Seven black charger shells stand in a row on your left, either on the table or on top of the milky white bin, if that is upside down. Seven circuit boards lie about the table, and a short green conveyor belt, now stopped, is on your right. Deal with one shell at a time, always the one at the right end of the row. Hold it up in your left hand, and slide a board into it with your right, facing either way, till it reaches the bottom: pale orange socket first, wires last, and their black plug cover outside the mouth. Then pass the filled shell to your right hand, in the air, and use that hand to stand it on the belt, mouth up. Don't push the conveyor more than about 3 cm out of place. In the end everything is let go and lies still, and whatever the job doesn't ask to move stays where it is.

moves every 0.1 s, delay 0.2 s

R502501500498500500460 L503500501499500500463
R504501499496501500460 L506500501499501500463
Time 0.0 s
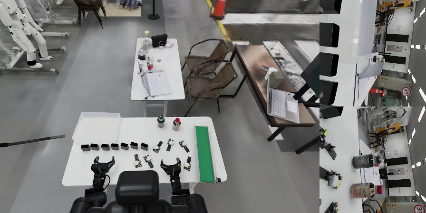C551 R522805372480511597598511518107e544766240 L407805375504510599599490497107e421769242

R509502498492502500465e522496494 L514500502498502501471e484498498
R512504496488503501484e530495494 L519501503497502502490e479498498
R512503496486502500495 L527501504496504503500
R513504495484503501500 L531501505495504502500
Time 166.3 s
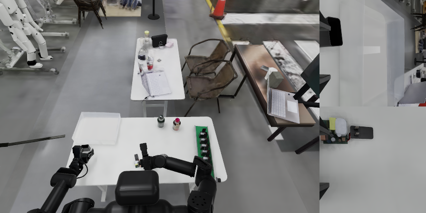C551 R476815365491593536597500525072e561743318 L369808384500552585600500500069e368745257

R483503509499499499500 L495500502501497500500
R480501508 L494500501
R489500507 L496499501
R493500505500499500500 L492499502500497500500
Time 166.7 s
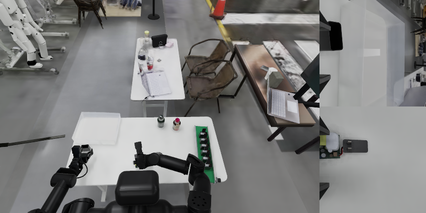C551 R469817367491594534597500526072e553743321 L368808384498552586600500502069e368745258

R494500506 L489500503500496500500
R493499506 L489500503500496500500
R494499505500499500500 L491501502500496500500
R495499504 L492501502500496500500
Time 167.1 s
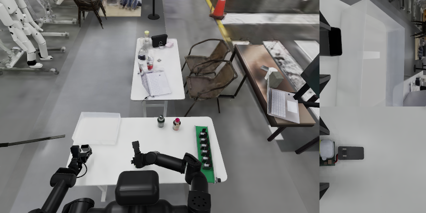C551 R465817368491594534596500527072e548742322 L364809385495552585600500506069e369746258

R495499505 L492501502500496500500
R494499505499499500500 L491500502500497500500
R496499505 L493500502
R500498505 L496499501
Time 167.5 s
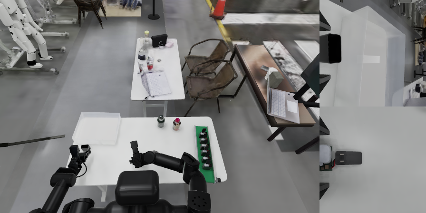C551 R462818368490594532596500528072e546742323 L361809385491552585599500511069e369746259

R501498503
R501498503 Le503503498
R501498503 Le503503498
R501498503
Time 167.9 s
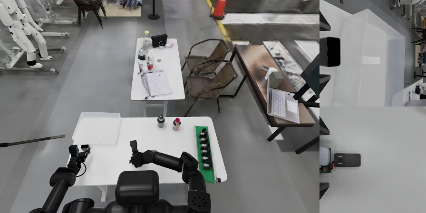C551 R462818368490594532596500528072e545742323 L360809386490552585599501511069e369747259

R501499502
hold
hold
hold
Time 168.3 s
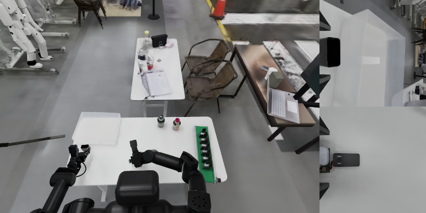C551 R462817369490594532596500528072e545741323 L360809386490552585599500511069e371748259

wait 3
R500503500500500500490 L500513501500499500500
R500505501500500500490 L500525502
R499504501500500500493 L501521501
R498503499 L499515505
R497503499501499500500 L498513508
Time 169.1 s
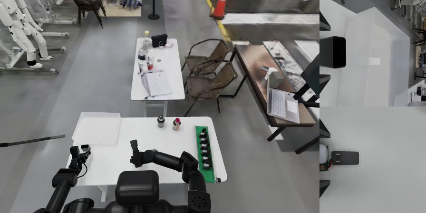C551 R463818370490594532596500528063e545741323 L361816386490552585599500512069e373750261

R498504499 L499515507
R498503498 L499509505
R498506498 L499505505
R498509498 L499503506
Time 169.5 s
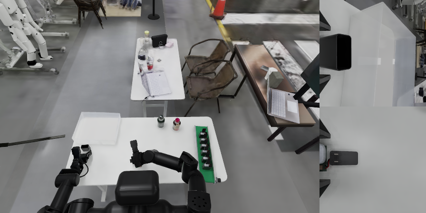C551 R463819370490594533596500529063e544742323 L360821388490552585599500512069e376753264

R498510497 L499503506
R498510496 L499503506
R498510496 L500503506
R498510496 L500502506
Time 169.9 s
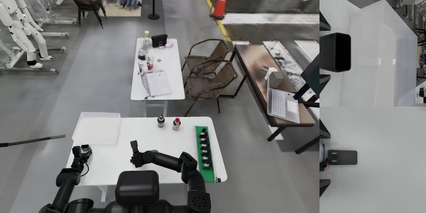C551 R463822371490594534596500529063e543742323 L360822390489552585599500512069e377754267

R498508496 L499502505
R497505496 L499501503
R497502497
R497502497
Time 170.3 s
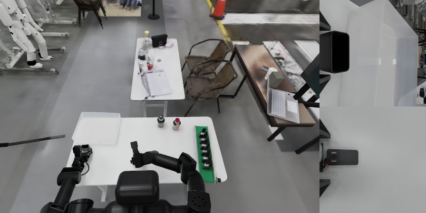C551 R463824370490594534596499529063e543743323 L360823391489552585599500512069e378754268

R498502497
R498501497
R498501497
R499500498
hold
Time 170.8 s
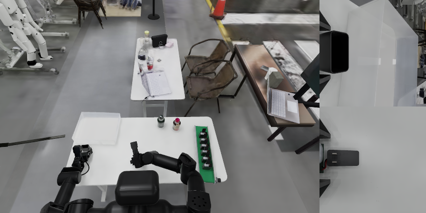C551 R462825370490594533596500529063e542743322 L360823392489552585599500512069e378754269

hold
hold
hold
R500500500500500500460 L500500500500500500460
R500500501500500500460 L500500500500500500460
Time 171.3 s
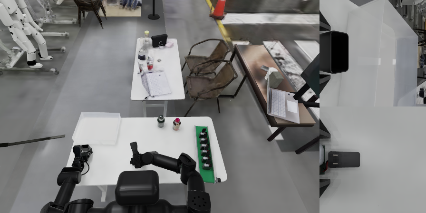C551 R462825370490594533596500529063e542743322 L360823392489552585599500512069e378754269

R500500501500500500460 L500500500500500500460
R500501500499500500460 L500500499500500500460
R500501500499500500460 L500500500500500500460
R500500500500500500460 L500500500500500500460
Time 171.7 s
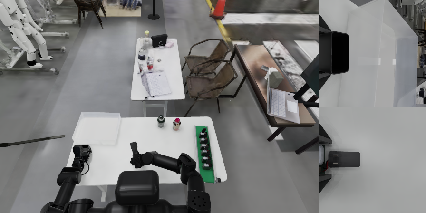C551 R462825370490594533596500529047e542743322 L360823392489552585599500512056e378754269

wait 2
R500496500 L500496498
R500492500 L501492497
R502484501501499501490 L504486494500501500490
R503477502503498503490 L507483492500502500490
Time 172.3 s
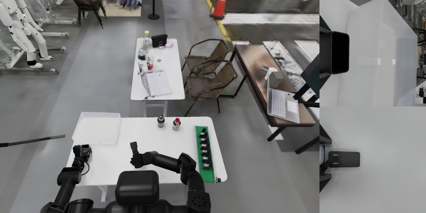C551 R462824369490594532596500529047e544743322 L360822391489552585599500512056e377753267

R505475503505497504490 L514483490500506500490
R506477502506496505490 L520485489500509500490
R508479501507496506490 L527489489500511500490
R510480501507495507490 L531493490499513500490
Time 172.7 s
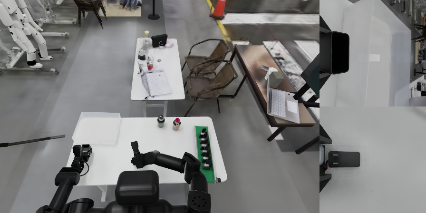C551 R464815368483591538594504534047e553741322 L367814388498551586600500503056e373750262

R510482498507494508490 L533495490499514500490
R511483497508495509490 L533494490500514501490
R511484496508495509490 L534494490500514500490
R512484495507494508490 L534494490500514500490
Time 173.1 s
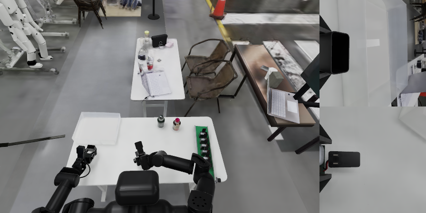C551 R467808368470584544590510542047e563740320 L379812385512551585599500486056e370747260

R512484496507494508490 L533494491500514501490
R512484496508494508490 L534494491500514500490
R512485495508494508490 L534493491500514500490
R512486494507494508490 L534493492500514500490
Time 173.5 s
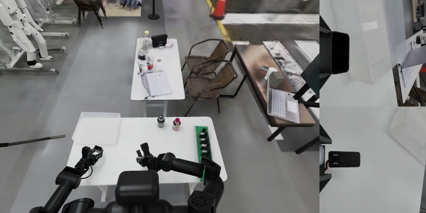C551 R472802368456574550584516551047e576738314 L394810382529552581594499466056e368745259

R512486495507494508490 L534493492500514500490
R512486495508495508490 L534493492500514501490
R512485495508495508490 L534492492500514501490
R512486494507494508490 L534492492500514500490e502502505
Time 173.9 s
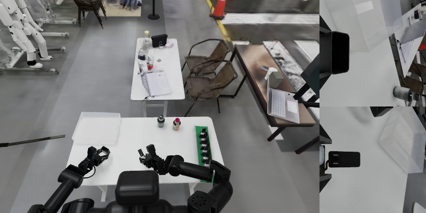C551 R476795366442562553577520560047e586735308 L408807379545552573585500448056e367744261

R512486495507494508490 L533493492500514500490e503504505
R513486495507495508490 L535492492500513499490
R513486495507495508490 L535492492500513500490
R512486495508494508490 L535492492500514500490
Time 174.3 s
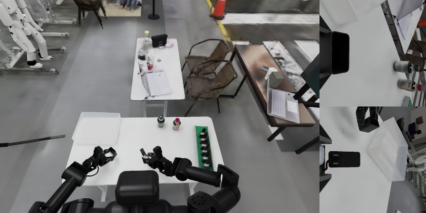C551 R480788365430548553568523569047e593732301 L422804376558552563573499432056e367744264

R512486496508494508490e510498482 L535492492501514500490
R513488496507495508490e509499483 L535492493501513500490
R514487498507496508490 L535492492500514499490
R514487497508495508490 L535492492500514499490
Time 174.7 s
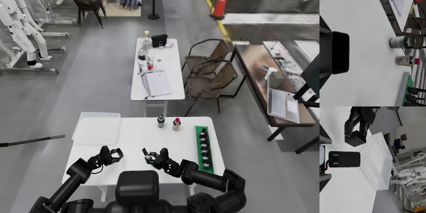C551 R484782363420532551558523578047e598730295 L436802372569552550559500419056e369745268

R514486498508495508490 L534492493500513500490
R514487498507495508490 L534493492500514500490
R513486498508495508490 L535491493501514500490
R513486498508495507490 L534492493501513500490
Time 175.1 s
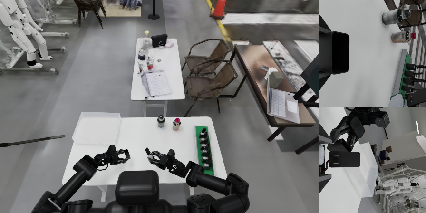C551 R489775361413516546548521585047e600730291 L450799369578552534541499409056e372747274

R513486497508495507490 L534493493500514500490
R513485498508495508490 L534493493500514500490
R512486498508494508490 L534492494500513500490
R511486498508494508490 L533493493500513500490
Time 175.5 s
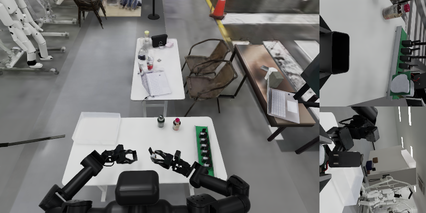C551 R494769360408500539539516591047e601730290 L464796366584552518521500402056e377749282

R507487499508495508490 L533493493500514500490
R504490500507495508490 L533493493500513500490
R501494501504497505490 L521494497501508499490e515505511
R499497502504498504490 L518496497501507499490
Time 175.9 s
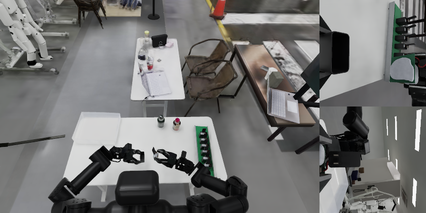C551 R497763358406485530528510595047e599733290 L477794363586552501502499400056e383751290

R497495501505497506490 L518497496500507500490
R497496502505497505490 L520495495500508500490
R498498501503498503490 L513497498500505500490
R496499502503498504490 L510498499500504500490
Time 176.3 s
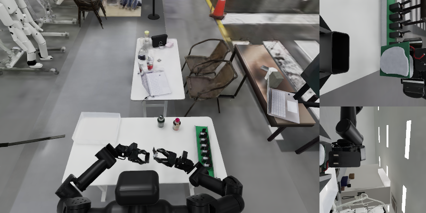C551 R496762358406477524524506597047e595737292 L485792361585551493491500400056e388752294

R493499502504498504490 L509498497500504500490
R493500503503498504490 L509498498500504500490
R495500503503498503490 L508499498500503500490
R495500503503499503490 L507499499500503500490
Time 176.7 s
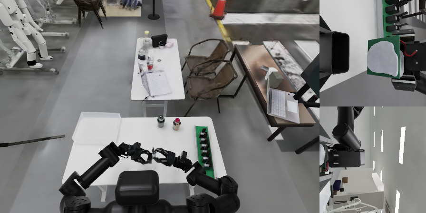C551 R494762359406471520520503598047e590742294 L489792360585551487486500401056e392752298

R495499502502499503490 L507498498500503500490
R494500502502498503490 L507498499500503500490
R496499502502499502490 L505499499
R498499502 L502500500
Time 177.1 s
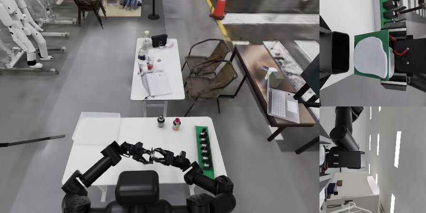C551 R492762359407467517517501598047e587744295 L492791360584551484482500402056e393752299

hold
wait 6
R500503500
R500506500
R499507500500499499490
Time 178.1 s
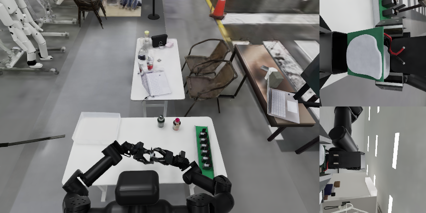C551 R492763359407466517518500598047e585746296 L492791360584551484481500402056e394752300

R500507500
R500507501
R500507501
R500508500
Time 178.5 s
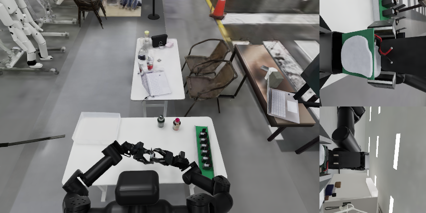C551 R492765360407467516517499599047e584747296 L492791360584551484481500402056e394752300

R500508499
R500508500
R500508500
R500507500
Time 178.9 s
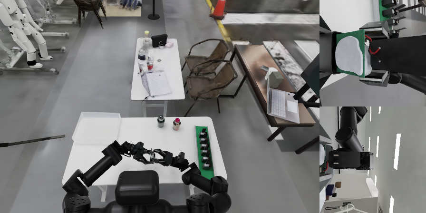C551 R492769359407467516517499599047e582748296 L492791360584551484481500402056e394752300

R500507500
R500507500
R500508500
R500508500
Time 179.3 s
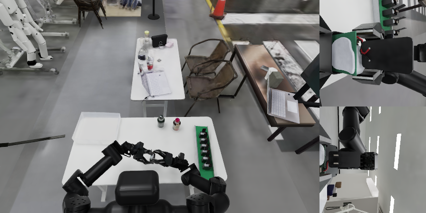C551 R492771359407467516517499599047e580750296 L492791360584551484481500402056e394752300

R500507500
R500504500
hold
hold
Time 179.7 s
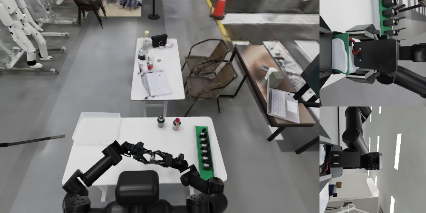C551 R492774359407467516517500599047e578751296 L492791360584551484481500402056e394752300

hold
R500500500500500500530
R500500500500500500530
R500500500500500500526
